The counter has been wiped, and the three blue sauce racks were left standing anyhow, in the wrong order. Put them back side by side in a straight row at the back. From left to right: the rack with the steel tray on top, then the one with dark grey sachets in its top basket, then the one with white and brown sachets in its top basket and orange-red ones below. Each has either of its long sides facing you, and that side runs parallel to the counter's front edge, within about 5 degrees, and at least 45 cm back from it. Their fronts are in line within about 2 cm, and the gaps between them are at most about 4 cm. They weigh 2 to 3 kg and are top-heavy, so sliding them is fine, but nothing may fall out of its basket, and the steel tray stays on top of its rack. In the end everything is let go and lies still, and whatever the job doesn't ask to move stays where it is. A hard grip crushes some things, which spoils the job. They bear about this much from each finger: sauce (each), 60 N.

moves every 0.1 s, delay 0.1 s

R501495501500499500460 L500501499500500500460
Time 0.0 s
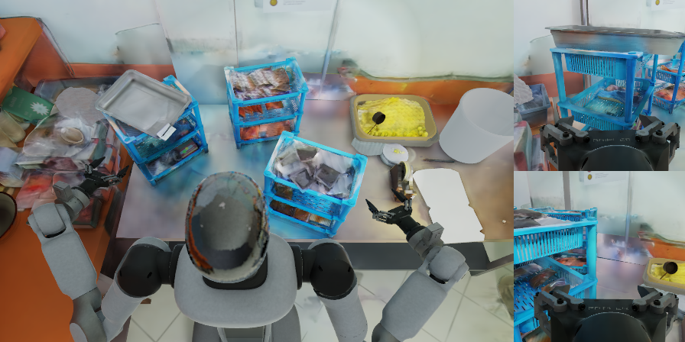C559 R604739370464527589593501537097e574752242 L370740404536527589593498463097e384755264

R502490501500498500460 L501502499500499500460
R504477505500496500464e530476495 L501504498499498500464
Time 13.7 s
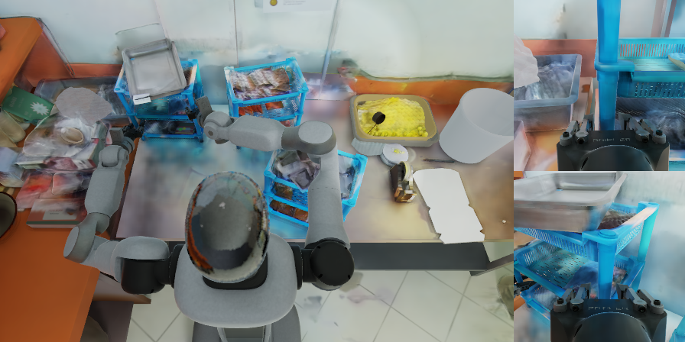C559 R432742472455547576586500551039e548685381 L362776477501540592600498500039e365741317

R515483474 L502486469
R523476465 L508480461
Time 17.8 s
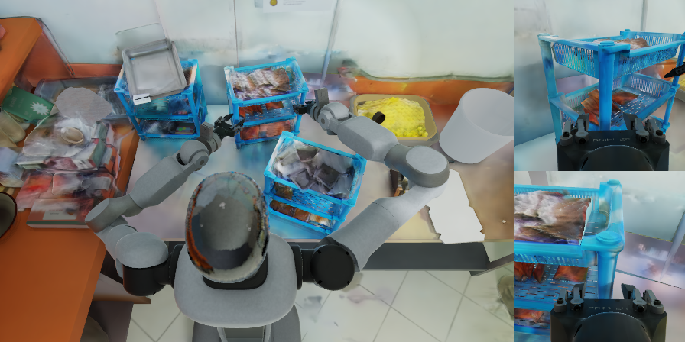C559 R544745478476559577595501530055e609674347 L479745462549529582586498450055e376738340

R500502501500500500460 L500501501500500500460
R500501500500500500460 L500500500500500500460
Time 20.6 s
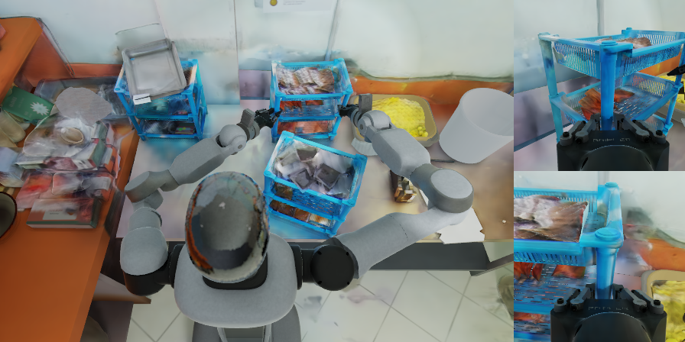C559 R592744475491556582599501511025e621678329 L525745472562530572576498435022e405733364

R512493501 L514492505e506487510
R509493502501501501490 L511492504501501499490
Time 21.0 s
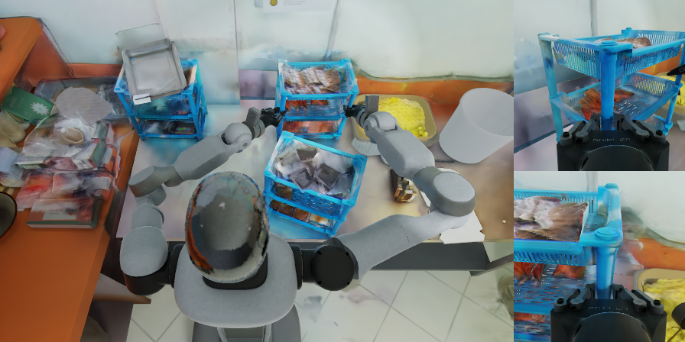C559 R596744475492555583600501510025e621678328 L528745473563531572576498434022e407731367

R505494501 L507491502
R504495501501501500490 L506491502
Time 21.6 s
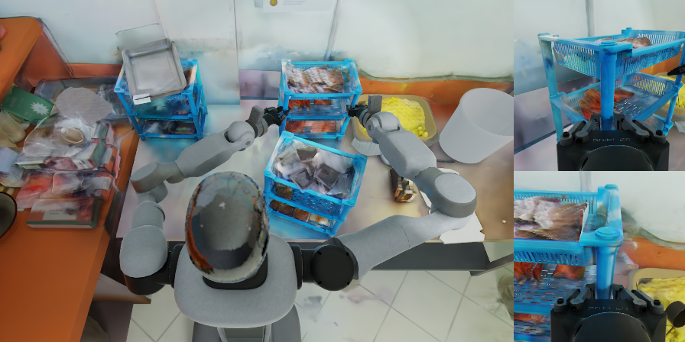C559 R599744475493555583600500508025e621678327 L531745473564531571575498434022e408728369

R500495501 L503492502
R499495501 L502492502
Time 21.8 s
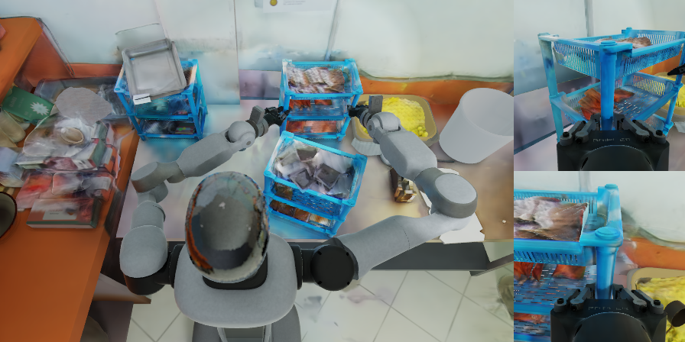C559 R599744475493555583600500508025e621678327 L532745473564531571575498434022e409728369

R498495501 L501492501
R500500500500500500490 L500500500500500500490
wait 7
R500500500500500500516 L500499500500500500519
R500500500500500500515 L500500500500500500519
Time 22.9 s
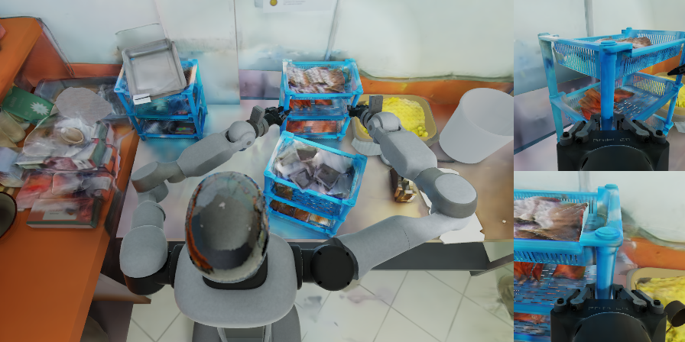C559 R599744475493555583600500508025e621678327 L532745473564531571575498433023e409728369

R500500500500500500513 L500500500500500500516
L498502500500500500505
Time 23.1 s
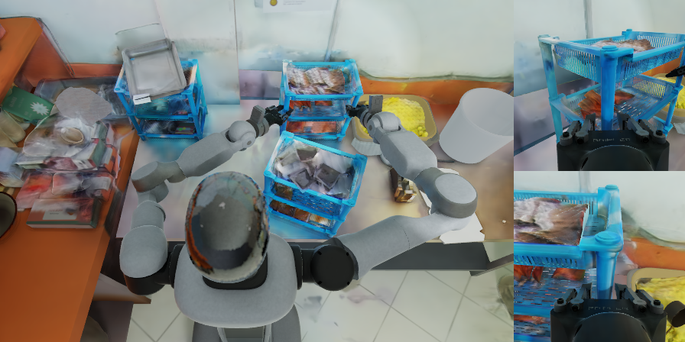C559 R599744475493555583600501508038e621678327 L532744473564530571575498433039e409728369

L498502500
L499502500
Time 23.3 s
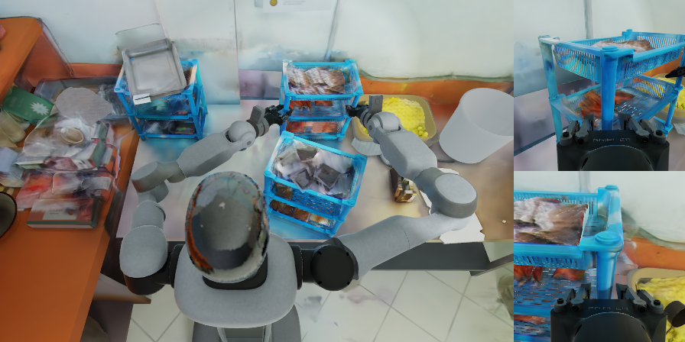C559 R599744475493555583600501508038e621678327 L532744473564530571575498433039e409728369

L500502500
R501497496 L497500496
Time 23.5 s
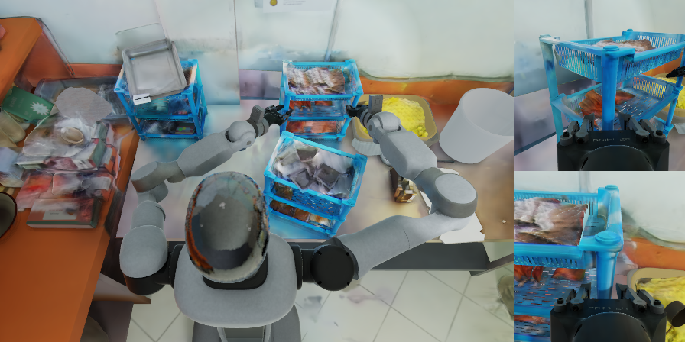C559 R599744475493555583600501508038e622678327 L532744473564530571575498433039e408728369

R501494491 L493498492
R504487480 L485493483
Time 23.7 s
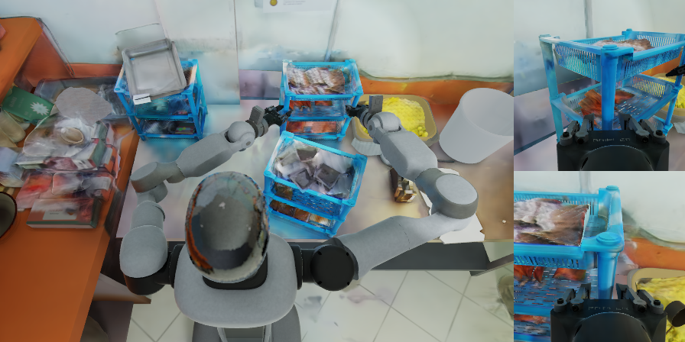C559 R599743473493555583600501508038e622678325 L530744472564531571575498433039e406728368

R505481471 L480488474
R507480458501500501500 L476487462
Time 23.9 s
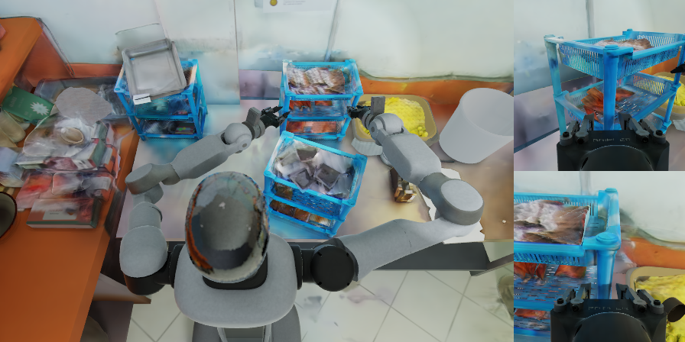C559 R600739468493556583600500508038e625679318 L525743468563531571575498434039e401728366

R507481447502499501500 L474488452
R511490440503499501500 L475494446500503499500e456498473
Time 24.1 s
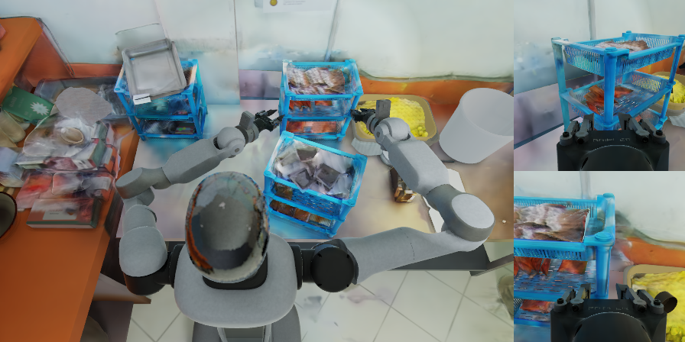C559 R602736457493555583600500508038e627682307 L518741459563531571575498434039e393729361

R513495438504498501500 L479497444501505499500e457496470
R515504437504498502505 L482504444501505500500
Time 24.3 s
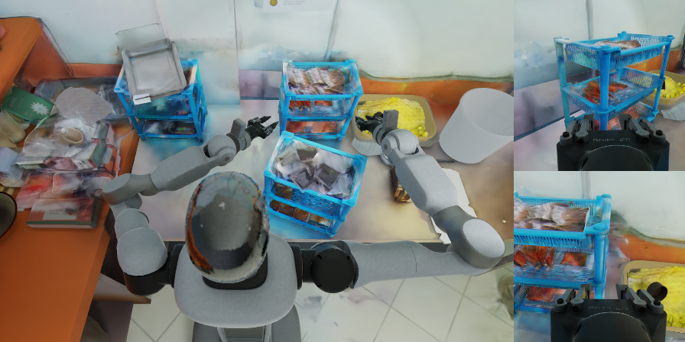C559 R604735445491552585600500510038e628689292 L513741449565530570573498432039e384728355

R516507439504498502505 L484509444500504500500
R514513438504498501507 L486512446500504499508
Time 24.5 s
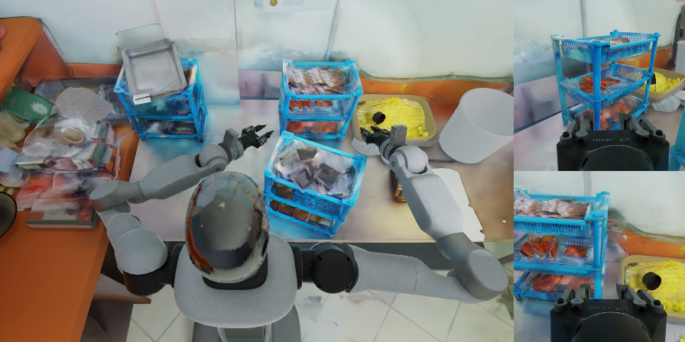C559 R607737429489549587599500512043e626699274 L507744436567530568571498430040e375728347

R512516439504499501505 L488513447501505499508
R507520438503500502507 L490516449500505500509
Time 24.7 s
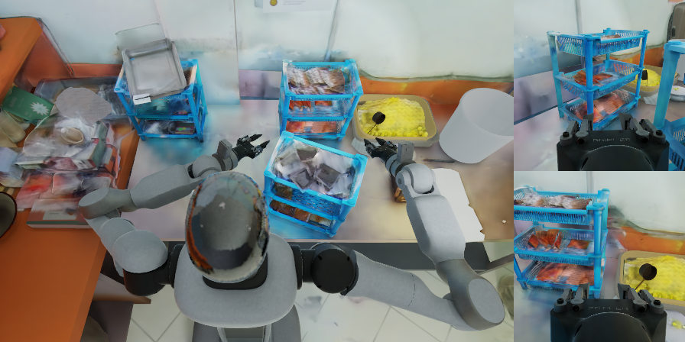C559 R609739419488547588599500513046e622703264 L505746428569530566570498428045e370727342

R504519438502500501505 L490516451500505500505
R499520438502500501506 L491515452500505500506e480499465
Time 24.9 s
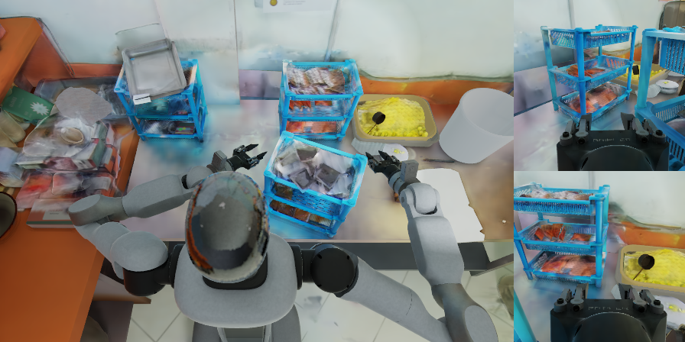C559 R609744404487544589599501514050e613708247 L501750417571530563567499426050e364726334

R495519438e460498439 L490516454499504500505e482498465
R491520437501500501505e455494442 L491513456499503500505
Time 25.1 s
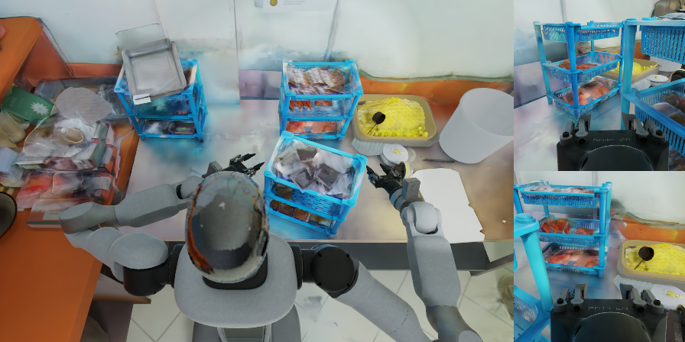C559 R608747395487543589599501514052e606708239 L499753410573530562565498424053e361725329

R488520438 L491513458500503500500
R485521439501501501500 L493514458500504500500
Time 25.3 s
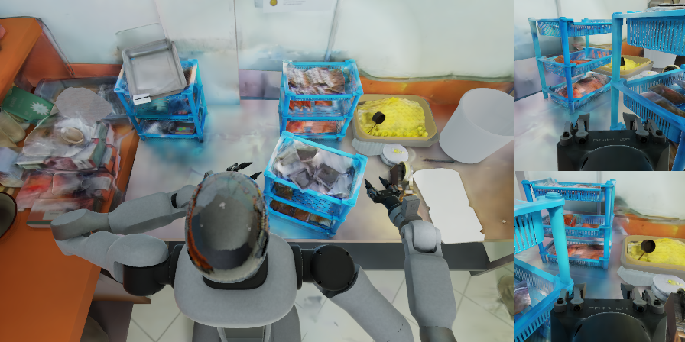C559 R605750382487542590599501514055e596706228 L497756402574530561564499423055e357723324

R481520440 L492515459499504500500
R478520440 L493513461499503500500
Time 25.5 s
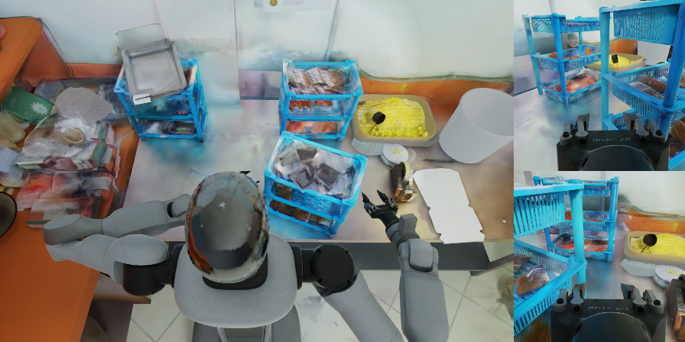C559 R599755368487541590599501514055e582702217 L494760392575531558561499421055e353719318

R476518441500502500500 L494513462499503501500
R472519443e432480470 L496514463499503501500e493491478
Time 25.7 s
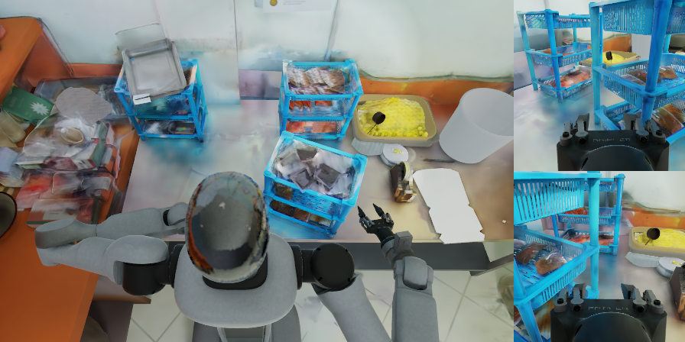C559 R595757359488540591599500514055e572699212 L493762386576531557560499420055e352717315

R469520445e433478477 L496514465499503501500e494493480
R468520453499502502500 L500514469499503500500
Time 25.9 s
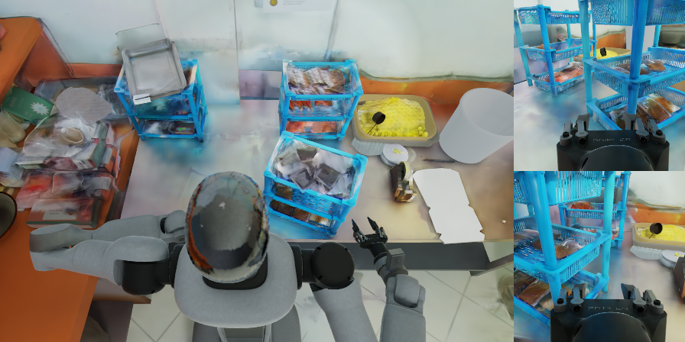C559 R588761348488540591599500513055e559695208 L492765379577532555558499419055e350716311

R468521459499503502500 L504514473499502500500
R470519475 L510515482499502501500
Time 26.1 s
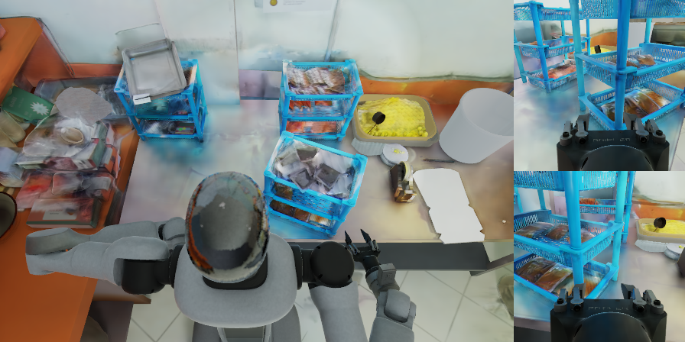C559 R582765340489540591599500512055e548691206 L492768374578533554557499418055e350716309

R473519488e496483500 L515514489
R482513499e516485502 L512511497
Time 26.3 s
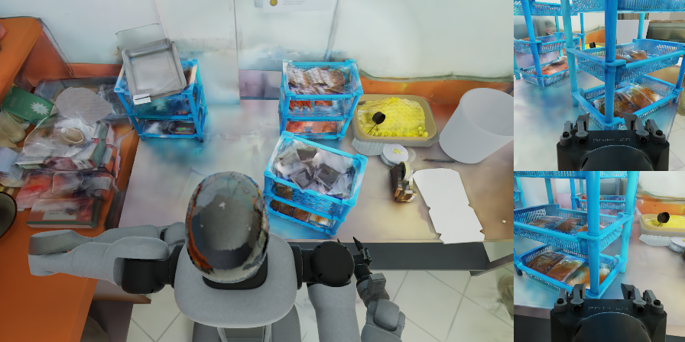C559 R577769338491540591599500510055e546688206 L495770371579533553556499417055e351719310

R487511502 L509509500
R495505502 L504504502
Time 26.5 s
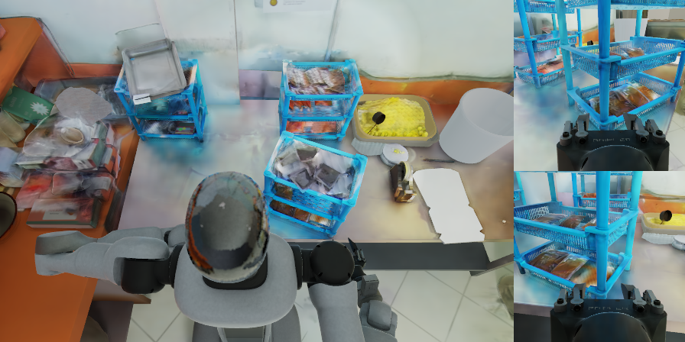C559 R574771338490541591599501511055e548687206 L497772371579533552556498417055e353722311

R498502501e506497501
Re506496501
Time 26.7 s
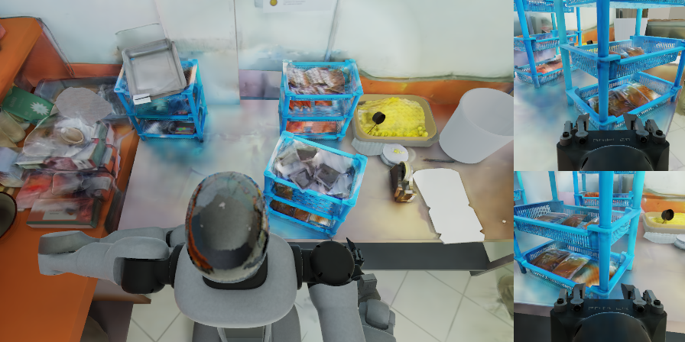C559 R574771339490540591599501511055e549687206 L498772371579533552556498417055e353723311

hold
hold
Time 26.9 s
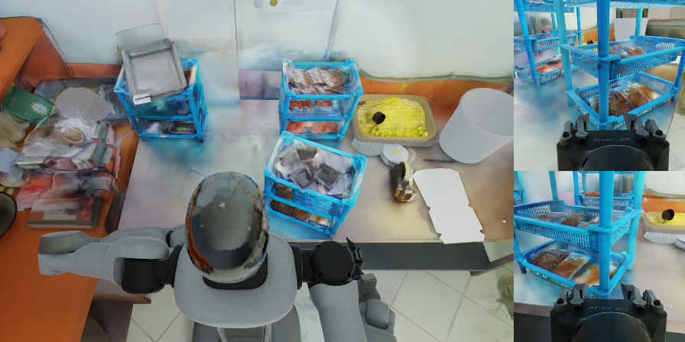C559 R574771339489541591599501511055e550687206 L498772371578533552556499417055e353723311

hold
R499502503 L503501503499500500500
R499504507500500499500 L506503505
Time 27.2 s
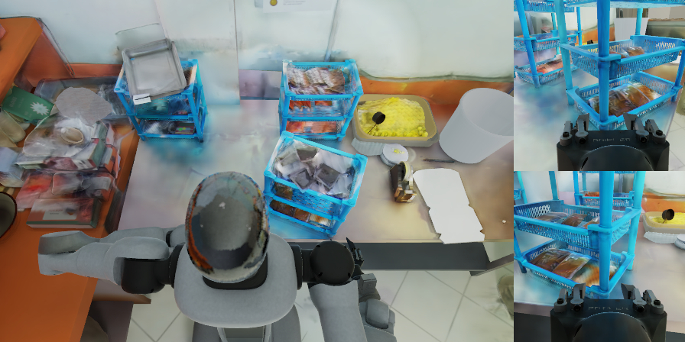C559 R574772339490541591599501511055e550688206 L498773371578534552556498417055e354724312

R497507516e524510504 L513504511
R497509523e532515506 L517508515499501501500
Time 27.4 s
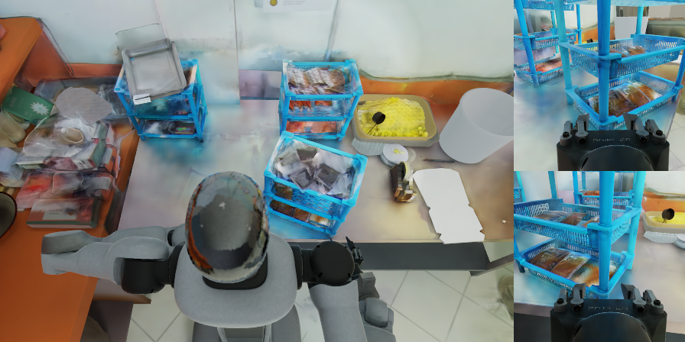C559 R574774343491541591599500510055e555690207 L501774373578534551556498417055e356728314

R493510525 L519508518
R494510525 L520507518
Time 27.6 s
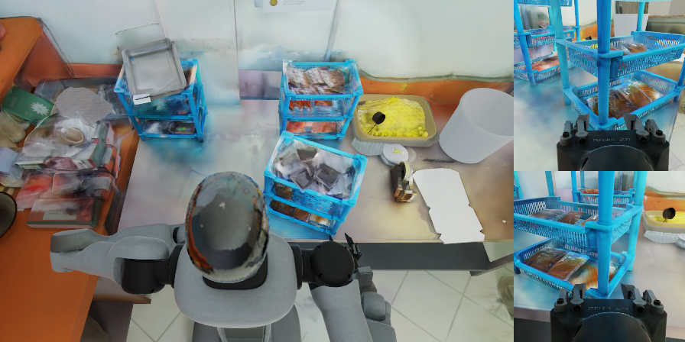C559 R573775347490541591599501511055e559693208 L505776375579535551555498417055e359731316

R495509522 L517507515
R497509518e522517509 L514507514
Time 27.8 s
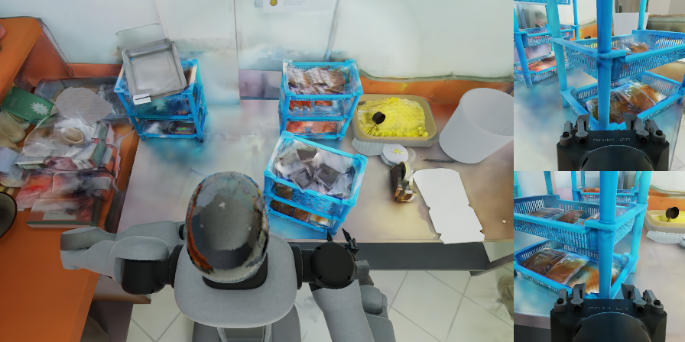C559 R572777352490541591599501511055e563698209 L509777378579535551555498416055e362735318

R498506512e520509508 L509505510e510513502
R498505507 L505502506e506509499
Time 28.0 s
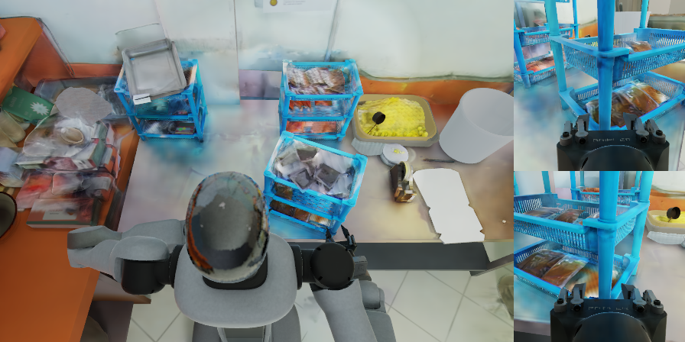C559 R572778354490541591599500511055e566700210 L511778380579535551555498417055e364738319

R500503503499499500460 L502501502500500499460
R500502501499499500460 L501499501501500499460
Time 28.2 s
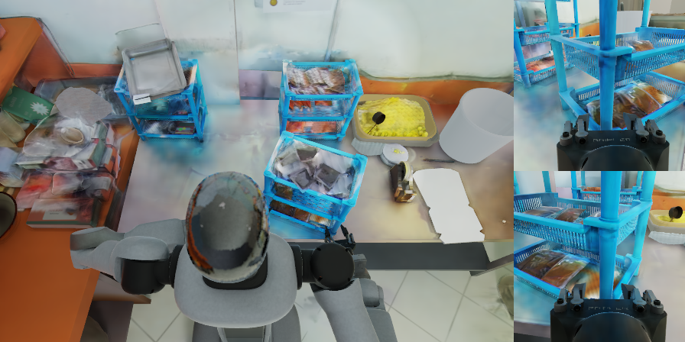C559 R572779355489541591599501512035e568701211 L511779381579535551555498417035e365739319

R501501500500500500460 L500500501500500500460
R500501500500500500474 L500500500500500500474
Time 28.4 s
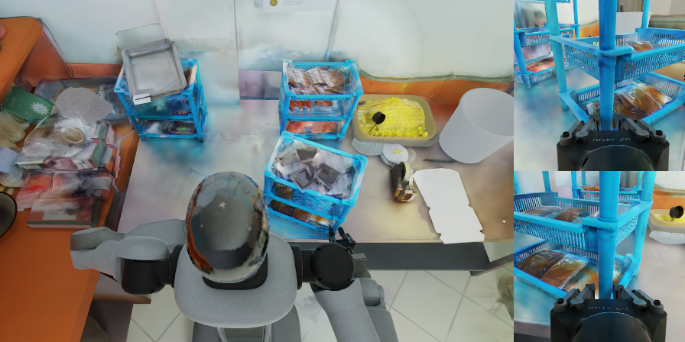C559 R572779355489541591599500511023e568701211 L511779381579534552555498417022e365739319

R499501499500500500478 L501499499500500500478
R499501499500500500478 L501499500500500500478
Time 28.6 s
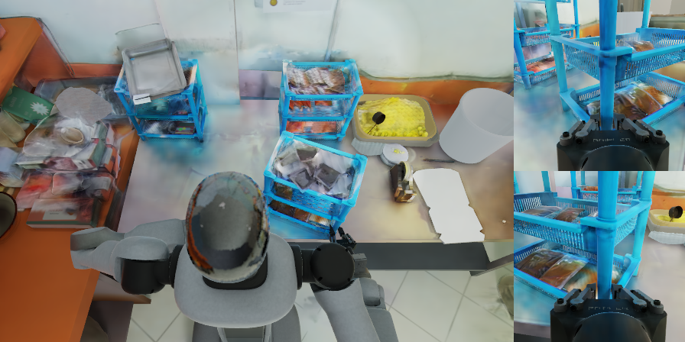C559 R572779355490541591599500511023e568701211 L511779381578535552555498417022e365739319

R499501500500500500478 L501500500500500500478
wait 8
R497501502 L498499501500499500490
R494499504 L496498502
R488498509500499501490 L488496505500496500490
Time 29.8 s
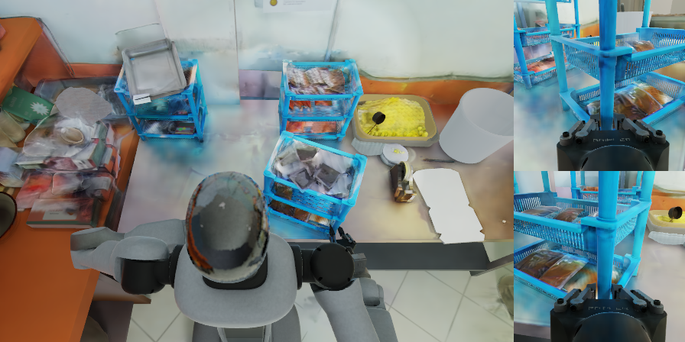C559 R572779356490541591599500511023e568702211 L511779381578535552556498417022e365739319

R483496513 L482497507500494500490
R476495518501498501490 L475497510500493499490
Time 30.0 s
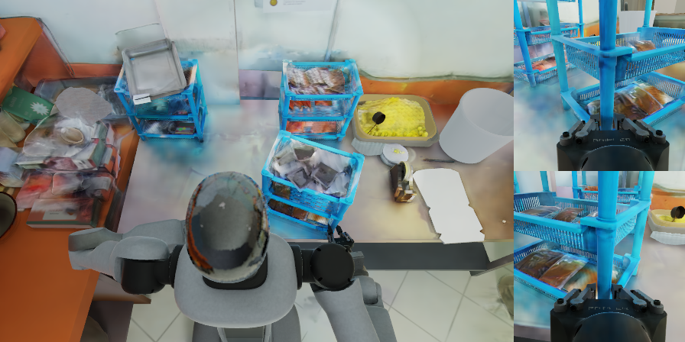C559 R568779359489541590599501512023e569705212 L506779383575535556560498420023e362737317

R472495522 L470495513500492499490
R469493524502498500490 L467496514500490500490
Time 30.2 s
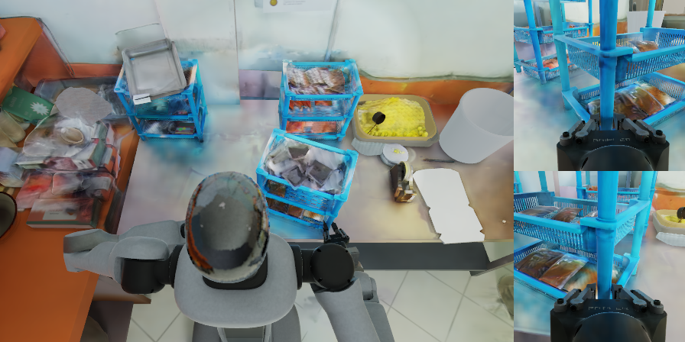C559 R562779363488541590599501513023e570709214 L499778386572535560565498424023e360734315

R469492524503498500490 L467497513501490500490e490489483
R468492524503499501490 L466495512501491500490e489488482
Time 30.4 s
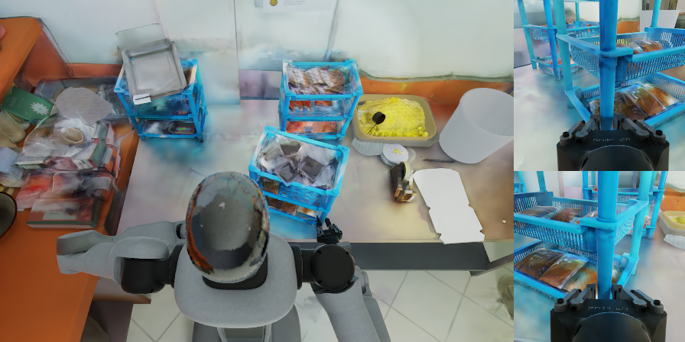C559 R556778368487541590599500514023e572715216 L493778388567535565570498428023e358732311

R467493524503499501490 L466495512501491500490
R468493525503499501490 L466496513501490500490
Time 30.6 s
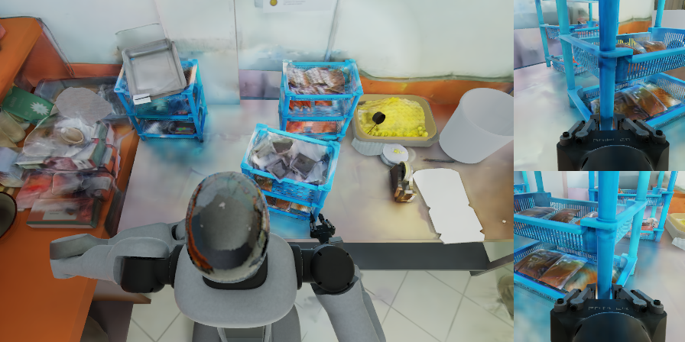C559 R550778372486540591599500515023e572722218 L486778391563535569575498433023e355729309

R469494525503499501490 L467497513501491500490
R468494525 L468498514500491500490
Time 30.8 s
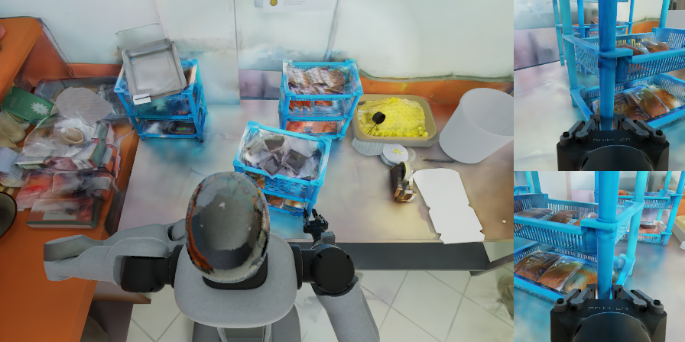C559 R546778376486540591599500515023e572727221 L481778393559535572578498437023e354727308

R468493525 L468498514500491500490
R469491526 L469499515501491500490
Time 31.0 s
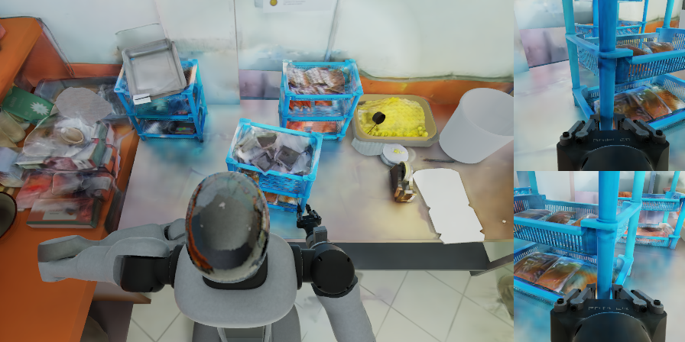C559 R540778381486539591599500515023e571735225 L474778396555536576582498442024e353724306

R470490527503500502490 L470497515501491500490
R470489529504500502490 L471496517500491500490
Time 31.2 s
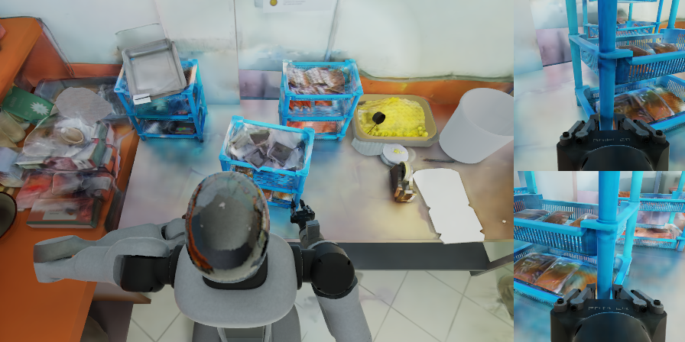C559 R534778387486539591599500515023e569744232 L467778400548535580586498449024e351721305

R471490530503500502490 L472495518500491500490e498497493
R473489531503500501490 L474495520501491500490e500502494
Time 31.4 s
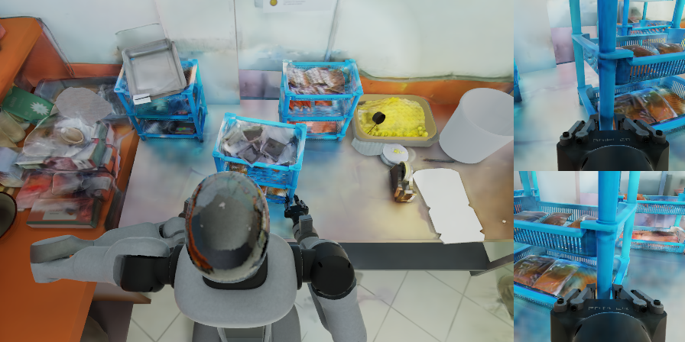C559 R530778391486539591599500515024e567749236 L462778402544536582588498453024e351721305

R475488532504501501490 L476497522501491500490
R477489534504501502490 L478497524502492499490
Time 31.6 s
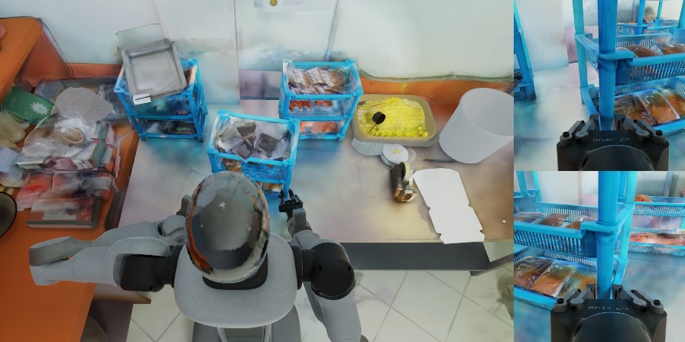C559 R526777397487538591599500514024e564756243 L457778406539536585591498459024e351722304

R478490535503501502490e496528543 L480498525502492500490
R480491536503501501490e500525546 L481499527501491500490
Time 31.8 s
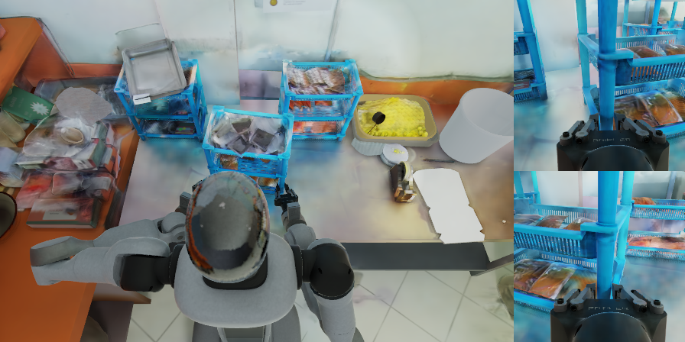C559 R522777404488537592599501513024e563762250 L453777411534535587593498464024e352723305

R480492536503500501490 L483497528500491500490
R482493537503501501490 L484495530501492500490
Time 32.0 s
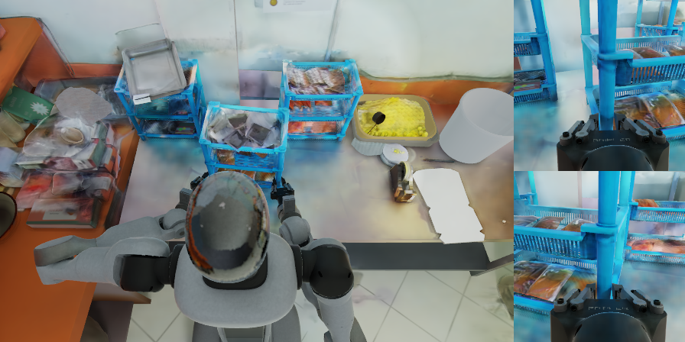C559 R519777412489536592599500512024e561768261 L449777418527535590596498472025e354727306

R484494537503502501490e494517544 L486494530501493500490
R486494538503502501490e500514546 L489493532501493500490e513522507
